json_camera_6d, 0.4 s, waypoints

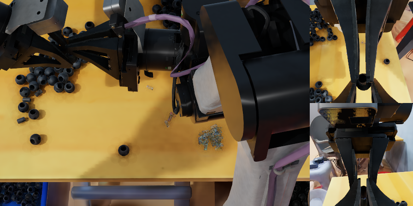R -107 -78 711, -100 -6 4, 7 -85 53, 6. L -127 -67 730, 78 37 50, -7 86 -51, 16. Camera 755, 0 -50 -87
{"right": {"position": [-0.107, -0.078, 0.711], "rotation": [-0.002, -0.527, -0.850, 0.069, -0.848, 0.525], "gripper": 0.006}, "left": {"position": [-0.127, -0.067, 0.730], "rotation": [0.618, -0.366, -0.696, -0.072, 0.855, -0.513], "gripper": 0.016}}

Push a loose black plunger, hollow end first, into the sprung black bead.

{"right": {"position": [-0.107, -0.078, 0.709], "rotation": [-0.002, -0.525, -0.851, 0.061, -0.850, 0.524], "gripper": 0.000}, "left": {"position": [-0.128, -0.067, 0.731], "rotation": [0.619, -0.361, -0.697, -0.073, 0.858, -0.509], "gripper": 0.000}}
